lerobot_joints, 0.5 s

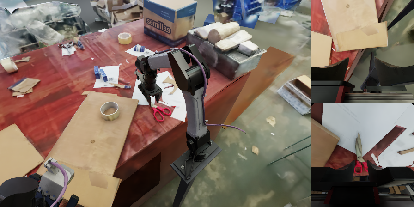R joints -6 110 77 -50 1 2, 342 -365 30, 12 -2 -99, -13 -99 1, 42. L joints -61 49 45 -48 -9 9, 132 158 145, 43 -46 -77, -87 -45 -22, 86. Camera -132 6 697, 51 -42 -75, -63 -77 0
{"right_j1.pos": -5.6, "right_j2.pos": 110.3, "right_j3.pos": 77.2, "right_j4.pos": -49.9, "right_j5.pos": 0.5, "right_j6.pos": 1.8, "right_grip.pos": 48, "left_j1.pos": -61.2, "left_j2.pos": 48.6, "left_j3.pos": 44.7, "left_j4.pos": -47.9, "left_j5.pos": -9.0, "left_j6.pos": 9.3, "left_grip.pos": 99}

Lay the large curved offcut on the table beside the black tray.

{"right_j1.pos": -13.9, "right_j2.pos": 111.3, "right_j3.pos": 87.7, "right_j4.pos": -54.9, "right_j5.pos": -3.4, "right_j6.pos": -14.8, "right_grip.pos": 65, "left_j1.pos": -61.2, "left_j2.pos": 48.6, "left_j3.pos": 44.7, "left_j4.pos": -47.9, "left_j5.pos": -9.0, "left_j6.pos": 9.3, "left_grip.pos": 100}
